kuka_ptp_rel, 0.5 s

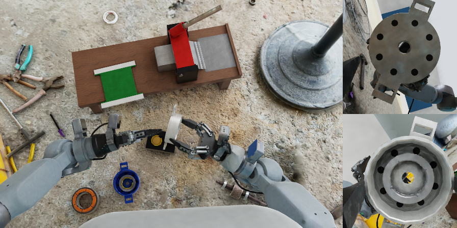R joints -69 59 -5 73 60 23 -60, 345 -16 268, 45 87 21, 81 -30 -51, 86. L joints 47 -49 31 -66 -89 22 69, 344 27 268, 16 -98 14, -25 10 96, 101. Camera 104 7 1197, 29 -2 -96, -5 -100 0

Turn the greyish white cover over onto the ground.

R: PTP_REL {A1 -0.60, A2 -6.95, A3 -2.08, A4 6.69, A5 -10.98, A6 -4.12, A7 10.39}
R: GRIP(45.6)
L: PTP_REL {A1 0.20, A2 9.93, A3 0.82, A4 -7.94, A5 5.83, A6 -1.63, A7 -8.36}
L: GRIP(101.0)
